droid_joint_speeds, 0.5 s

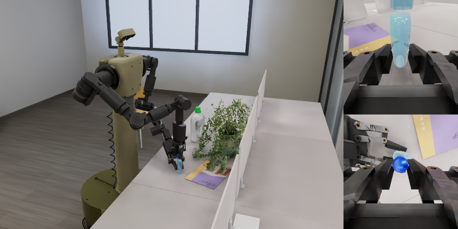R joints -38 88 47 -70 36 109 -11, 434 -159 119, -1 -1 -100, 80 -60 0, 24. L joints -83 -113 139 -61 41 9 -22, 434 -152 34, 56 -72 -40, -79 -61 0, 25. Camera 941 -1679 958, -32 88 -34, 94 34 0

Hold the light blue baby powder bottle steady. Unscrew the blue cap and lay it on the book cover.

[0.04, 0.00, 0.02, -0.02, 0.03, 0.06, -0.01, 1.00, 0.00, 0.00, 0.00, 0.00, 0.00, 0.00, 0.00, 1.00]
